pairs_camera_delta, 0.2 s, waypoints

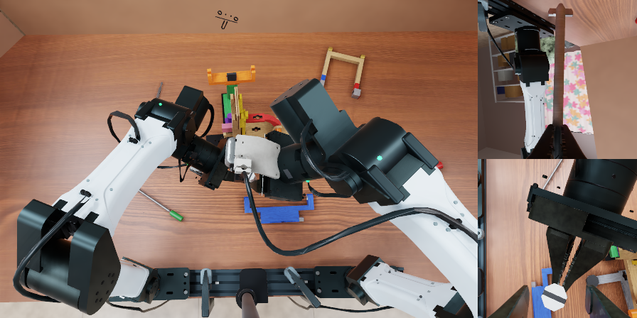R 27 28 522, -55 20 81, 7 -96 28, 41. L 24 44 591, 85 46 26, 44 -89 16, 6. Camera 787, 0 -31 -95

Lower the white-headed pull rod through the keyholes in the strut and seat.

R: position x=-2 y=+3 z=+3 rotation rx=+0.7 ry=-0.1 rz=+0.0 grip=+1 | L: position x=+0 y=+0 z=-1 rotation rx=-0.3 ry=-0.1 rz=-0.1 grip=-6
